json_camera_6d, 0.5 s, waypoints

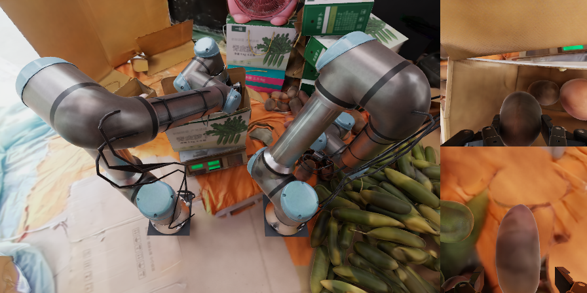R 438 87 1129, -11 60 79, -76 -57 32, 87. L 44 -189 1009, 29 42 86, -94 28 18, 54. Camera 1128, -2 -47 -88
{"right": {"position": [0.438, 0.087, 1.129], "rotation": [-0.641, 0.563, -0.521, -0.759, -0.567, 0.321], "gripper": 0.087}, "left": {"position": [0.044, -0.189, 1.009], "rotation": [0.167, 0.864, -0.474, -0.942, 0.282, 0.182], "gripper": 0.054}}

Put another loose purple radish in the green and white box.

{"right": {"position": [0.436, 0.092, 1.134], "rotation": [-0.650, 0.556, -0.517, -0.750, -0.576, 0.325], "gripper": 0.088}, "left": {"position": [0.044, -0.187, 1.013], "rotation": [0.166, 0.865, -0.474, -0.942, 0.281, 0.182], "gripper": 0.014}}
